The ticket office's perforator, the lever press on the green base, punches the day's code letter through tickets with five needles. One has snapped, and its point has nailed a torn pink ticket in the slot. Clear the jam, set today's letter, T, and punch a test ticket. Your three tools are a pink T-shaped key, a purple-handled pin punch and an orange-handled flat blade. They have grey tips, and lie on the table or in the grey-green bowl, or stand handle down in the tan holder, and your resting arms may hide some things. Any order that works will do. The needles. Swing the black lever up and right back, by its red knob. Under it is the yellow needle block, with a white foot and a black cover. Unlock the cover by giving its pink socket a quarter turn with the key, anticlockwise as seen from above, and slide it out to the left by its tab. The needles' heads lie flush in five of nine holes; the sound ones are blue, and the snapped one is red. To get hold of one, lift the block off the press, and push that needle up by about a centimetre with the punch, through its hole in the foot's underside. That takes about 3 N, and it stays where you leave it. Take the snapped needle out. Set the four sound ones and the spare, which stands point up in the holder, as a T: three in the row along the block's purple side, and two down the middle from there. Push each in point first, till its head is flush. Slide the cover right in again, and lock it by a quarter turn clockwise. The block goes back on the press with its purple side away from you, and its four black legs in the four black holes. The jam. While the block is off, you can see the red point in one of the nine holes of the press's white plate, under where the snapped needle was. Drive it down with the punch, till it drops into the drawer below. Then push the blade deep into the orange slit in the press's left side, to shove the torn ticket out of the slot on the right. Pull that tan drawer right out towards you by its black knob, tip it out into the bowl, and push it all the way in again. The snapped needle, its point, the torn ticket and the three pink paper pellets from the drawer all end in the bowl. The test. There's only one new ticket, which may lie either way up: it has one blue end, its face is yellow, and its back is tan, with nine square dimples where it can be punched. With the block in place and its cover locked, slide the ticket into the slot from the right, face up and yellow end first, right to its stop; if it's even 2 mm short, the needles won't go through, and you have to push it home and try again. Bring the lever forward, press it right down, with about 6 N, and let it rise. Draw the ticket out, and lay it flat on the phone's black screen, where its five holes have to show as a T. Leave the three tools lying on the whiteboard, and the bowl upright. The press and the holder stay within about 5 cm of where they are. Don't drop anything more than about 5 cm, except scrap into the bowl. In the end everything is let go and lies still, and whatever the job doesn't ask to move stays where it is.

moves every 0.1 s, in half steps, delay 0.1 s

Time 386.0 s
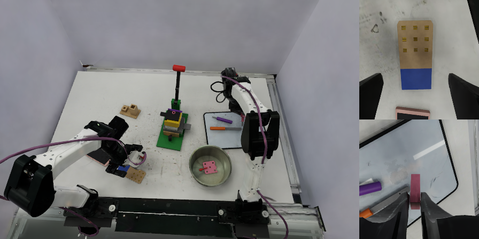C558 R578712393555581522582454466012 L445719328544587478457499409083

R575530491463502498490
R554536491470498498490
R533544488478496500490
R514542488486494500490
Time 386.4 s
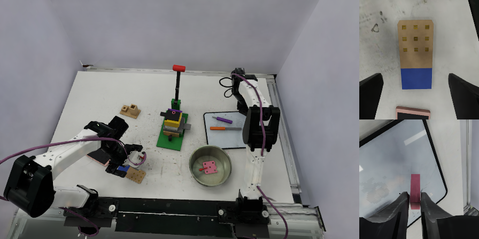C558 R587718394556582510580449469012 L445719328544587478457499409083

R504542492490494499490
R517538493491496501490
R531534496491496501490
R531524496493496500490
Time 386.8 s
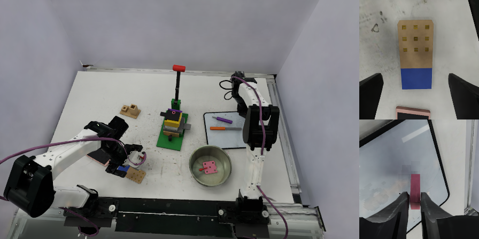C558 R588722394556582509581448471012 L445719328544587478457499409083

R524518494493496500490
R513514491491496501517
R506510494491496501517
R503508493491496501515
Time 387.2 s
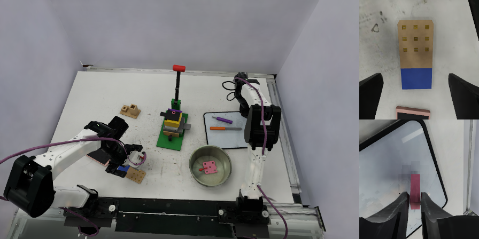C558 R591723394556582509580448471019 L445719328544587478457499409083

R503508493491496501500
R503508493493496500500
R504504495
R502500496
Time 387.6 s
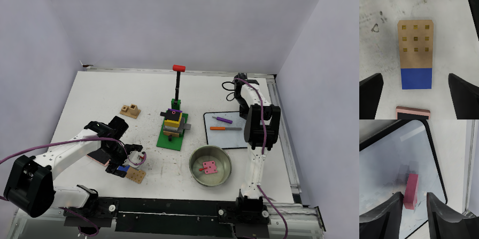C558 R591725393556582508581448474028 L445719328544587478457499409083

R492478503
R483462507
R478454514
R474450515
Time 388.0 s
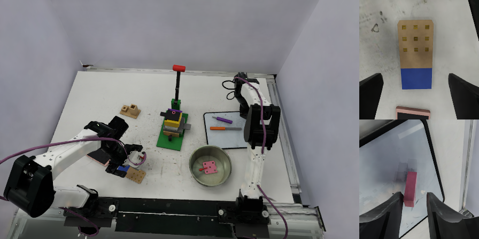C558 R591722394556583507581447475028 L445719328544587478457499409083

R472456511
R469464508
R470472505
R473474506
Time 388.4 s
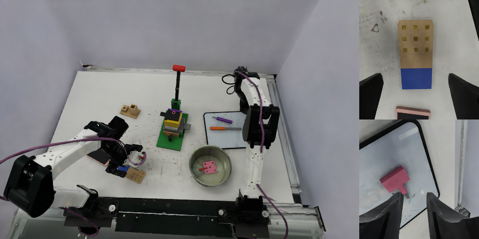C558 R589716396556583507581447475028 L445719328544587478457499409083

R476476506
R477476508504504499500
R477476508504504499500
R477478508504504499500
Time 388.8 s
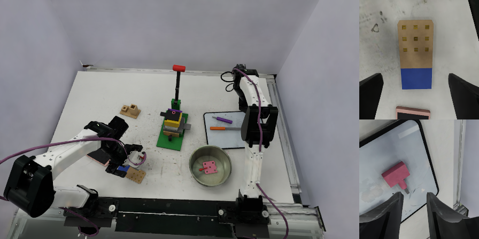C558 R588714396556583506581447475028 L445719328544587478457499409083

R480482506504504499500
R482488505
R483490504
R484492505507502500500
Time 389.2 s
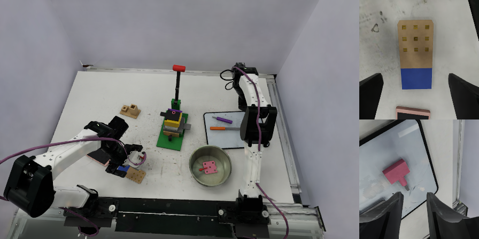C558 R587713396556583505581447476028 L445719328544587478457499409083

R484492508507502500500
R484490508507502500500
R487492506507502500500
R490490507506502498500
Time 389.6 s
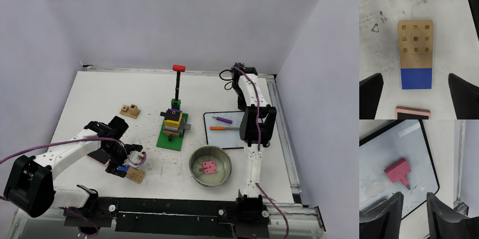C558 R586713396556583506581447475028 L445719328544587478457499409083

R496492505
R501492502
R504492502
R506494501
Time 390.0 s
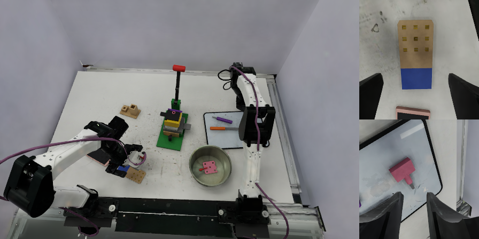C558 R585713397556583507581448473028 L445719328544587478457499409083

R506494501
R504494499
R504494499
R504494499
R504494499
R504494499
R504494499
R503494501
R503494501
R503496501
R503496501
hold
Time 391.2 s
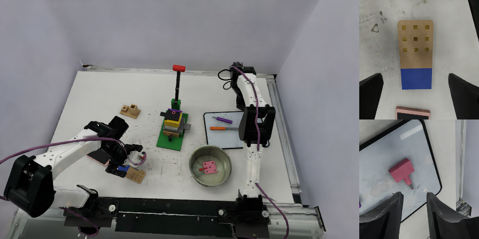C558 R585712397556582507581447473028 L445719328544587478457499409083

hold
R473496489508496504512 L503522498
R445492479517492508512 L504544495502500499500
R420490466524490511509 L506554494
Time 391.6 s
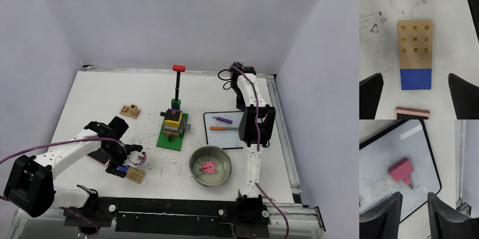C558 R585712396556582507581447473035 L445721327544587477457498410083

R400486472533488514500 L508550502505498497500
R392494485540490517500 L515540512508498495500
R394508484536492519500 L515530516508496495500
R395516483535494520500 L514524515507498496500
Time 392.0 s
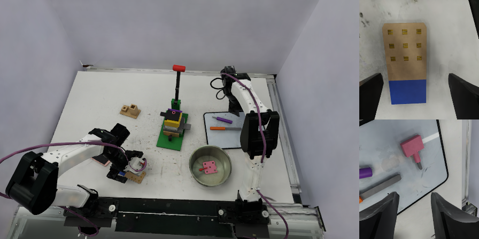C558 R571706388553581524584453473039 L444730325544587476457497410083

R397518482533494521500 L514518515507498496500
R395516478534494523500 L512516511505498497500
R395512478534494523500 L511518510
R395510478534492523500 L510518508
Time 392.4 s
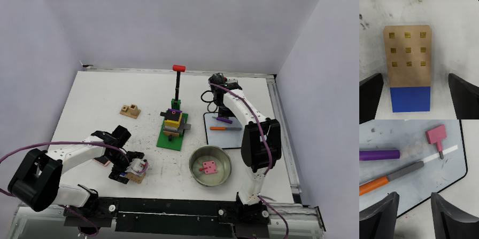C558 R559705384548579537587460471039 L445732326544587477457498410083

R395510478534492523500 L508512509
R398512476531494522500 L506510506
R400510475532494520500 L503508505
R403508476532496520500 L502508503
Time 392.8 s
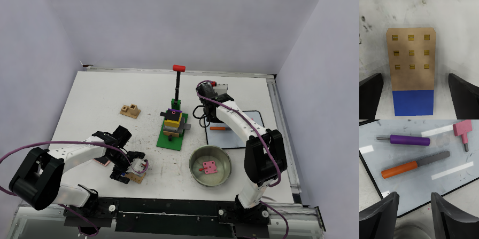C558 R545704379539576552592472472039 L446733326546586478457500410083

R406508473533496517500 L501508502
R409508474533498517500 L501508502
R410506473533498517500 L501508502
R410506473533498517500 L500508500
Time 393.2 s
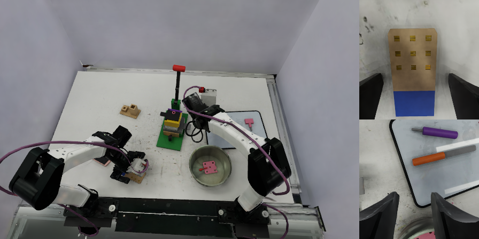C558 R528702373529569566595483475039 L447733327546586479458500409083

R413506473533498514500 L497508499
R415504472533498514500 L497508499501500502460
R415504472534498516500 L497508499501500502460
R418504473533498517500 L494508499501502502460
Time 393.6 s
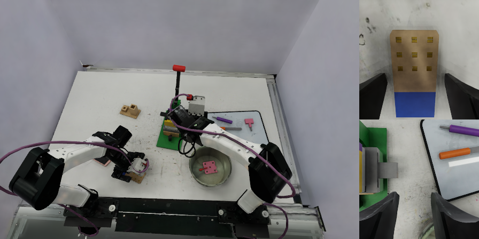C558 R516701368522561576597491478039 L447733327547586479459500409064

R446506483525502512500 L493506500502502503460
R472508494515504509500 L493506500502502503460
R495514503509506506500 L493506500502502503460
R502520503504506502500 L493506500
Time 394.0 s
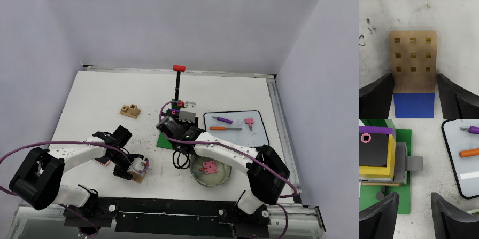C558 R507699365517553583598499480039 L447733327547586479459500409055

R503522501 L493506500
R503524498 L493506500
R502524499 L493506500
R500518500 L493484500
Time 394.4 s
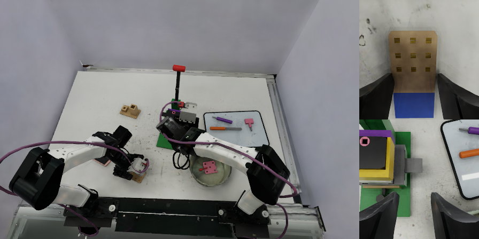C558 R507700365518552584598500479039 L447733327547586479459500409055

R498512501 L493466500
R498510501 L493460500
R500510500 L494448502
R502510499 L499440510506502501490
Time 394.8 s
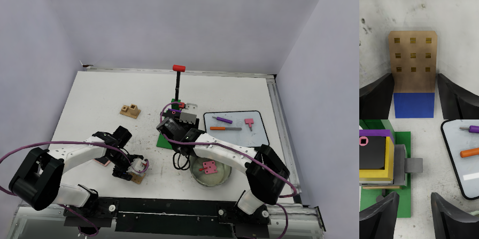C558 R507701365518552584598501478039 L446732325546586476459497409055

R502506499 L501436516509502499490
L500442514509502499490
L498448511507502500490
L498450511507502500490
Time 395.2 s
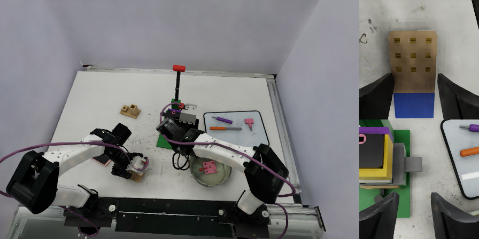C558 R507701365519552583598500478039 L447728325546586477459497409055

L499450513509502499490
L500450514509502499490
L499452513509502499490
L500458514509502499490
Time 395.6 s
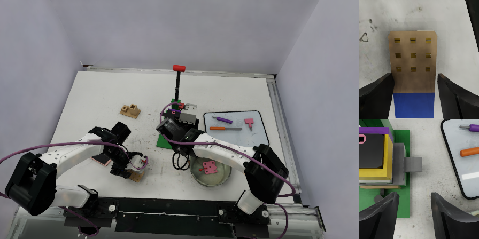C558 R507701365519552583598500478039 L447725325546586476459496409055

L499464513511502498490
L499468513511502498490
L500468514511502498490
L500470514511502498490
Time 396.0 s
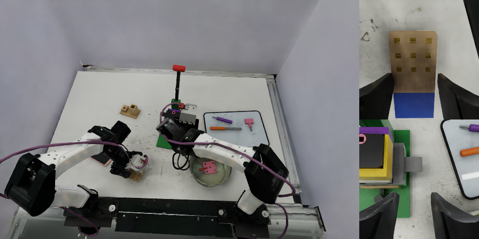C558 R507701365519552583598500478039 L447724325546586476459496409055

L502472513509502499490
L499482510507502500490
L498494504
hold
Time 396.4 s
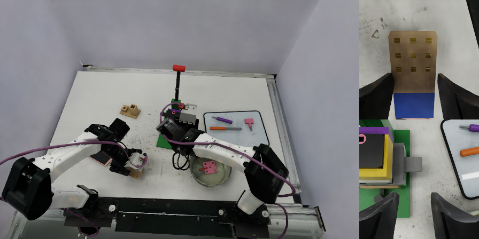C558 R507701365519552583598500478039 L447720327546586479458500409055

hold
hold
hold
hold
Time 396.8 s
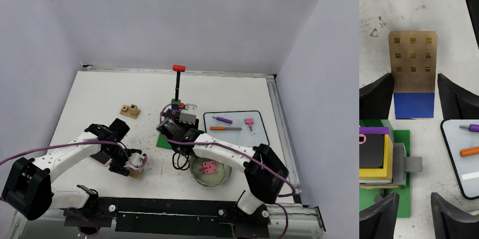C558 R507701365519552583598500478039 L446720327545587479458500409055

L507486514492492496490
L513472530486486490490
L521452551476478485490
L527442559470472479490
L524454540470476479490
L525452531467476479490
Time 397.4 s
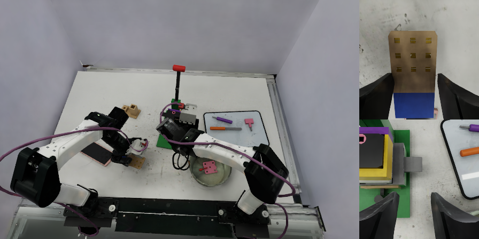C558 R507701365519552583598500478039 L449712338553582479468497405055

L526448528461474478490
L525452527464474481490
L526448536461470478490
L526444533459468477490
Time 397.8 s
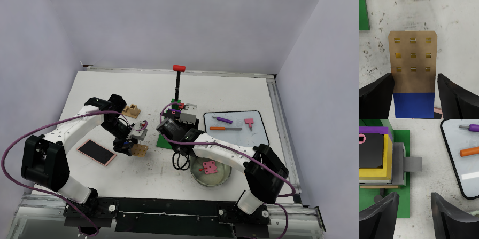C558 R507702365519552583598500478039 L452706345561576476476489403055

L526450528462472479490
L528446535461470478490
L528444535456468476490
L525448531460472479490
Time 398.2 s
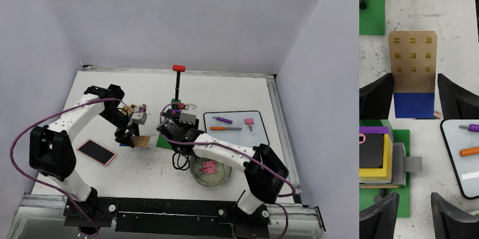C558 R507702365519552583598500478039 L455698352569568475486479403055

L525446538459468477490
L527442537456468476490
L525446534461470478490
R482512498 L526442543460468476490
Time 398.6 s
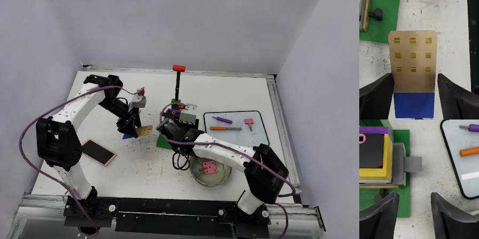C558 R507702365519552583598500478039 L458691360577559477496469405055

R466524496 L527440542455466475490
R465526497 L525444538460470476490
R445532496 L524448540459470474490
R431526500507504510500 L519450536457470475490
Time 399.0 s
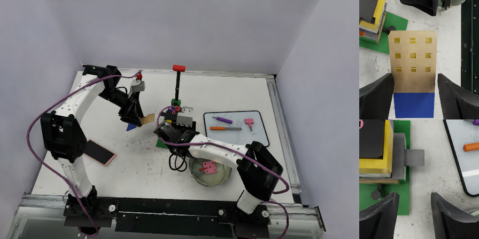C558 R504708363520555581598494480039 L461684367584551480505457410055

R428518504510506512500 L517452537460472476490
R422520506512506514500 L514454536459470474490
R419518508513508513500 L512456533459468474490
R421512511514508515500 L511460531462470475490
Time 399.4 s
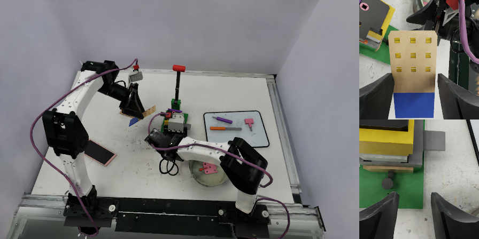C558 R495716361519556581598494481039 L463678371589542484512444418055

R441500512514508515500 L508458538462468472490
R467484512513508513500 L504458538460466469490
R481470515513508513500 L499456534458462465490
R482468517513508513500 L496448531460462464490
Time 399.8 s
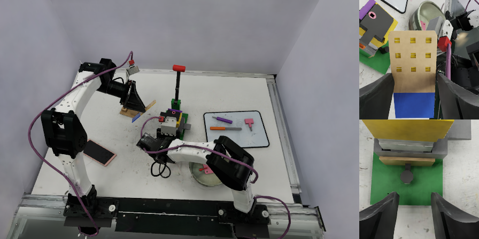C558 R490720361519556581598495481039 L463677376594533493520428433055

R482470517512508511500 L494434528467462464490
R482470517512506511500 L494424530473462463490
R484474513511506510500 L491430530473464463490
R494488506507504503500 L488434532471464464490
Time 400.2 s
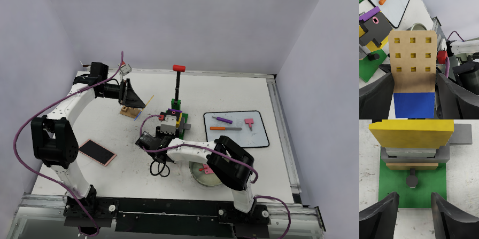C558 R488717363518553583598499479039 L463673378597522508523415452055

R497494502 L484438530469464463490
L480438528469462463490
L479436526470460465490
R501506497 L477434527472458468490
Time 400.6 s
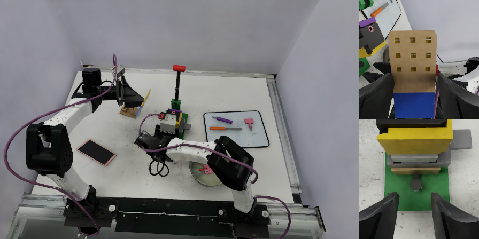C558 R488716363519551584597502477039 L461671382597512522517405475055

R501506497 L479436526477460472490
R501506497 L479442523481462474490
L479452519483466478490
L478460517484468479490
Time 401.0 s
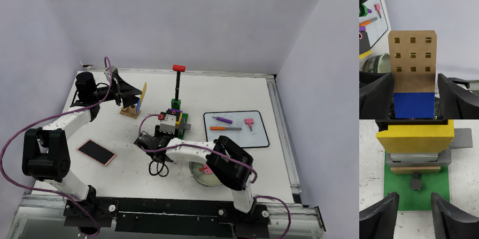C558 R488716363519551584597501477039 L460666384594507534511401490055

L478464517482468480490
L477468515485468481490
L482472512490476485490
L485476510498482489490
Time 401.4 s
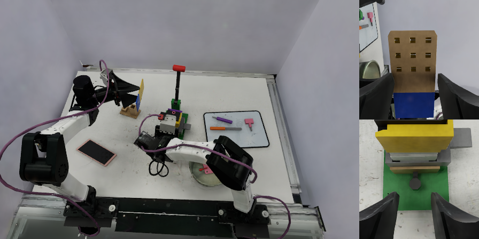C558 R488716363519551584597500477039 L458663386589505545504400502055

L487480509503488493490
L487482506507490496490
L489484502508492497490
L488484500509494496490
